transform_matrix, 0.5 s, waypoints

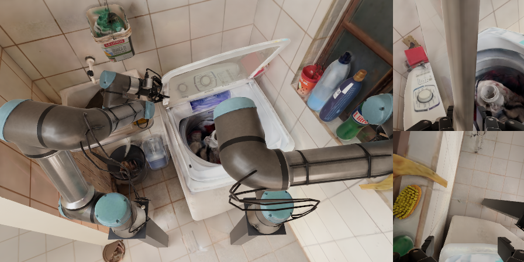R 152 -616 228, 0 0 -100, -51 86 0, 88. L 567 132 98, 27 -72 -64, -89 6 -45, 35. Camera -189 -21 962, 52 1 -85, -2 -100 -2
right matrix: -0.863 -0.506 0.000 0.152 -0.506 0.863 -0.004 -0.616 0.002 -0.003 -1.000 0.228; gripper: 0.088
left matrix: -0.365 -0.891 0.269 0.567 -0.687 0.063 -0.724 0.132 0.628 -0.449 -0.635 0.098; gripper: 0.035

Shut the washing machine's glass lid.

right matrix: -0.863 -0.506 0.001 0.152 -0.506 0.863 -0.002 -0.616 0.000 -0.002 -1.000 0.228
left matrix: -0.501 -0.820 0.276 0.534 -0.667 0.163 -0.728 0.119 0.552 -0.549 -0.628 0.080; gripper: 0.036
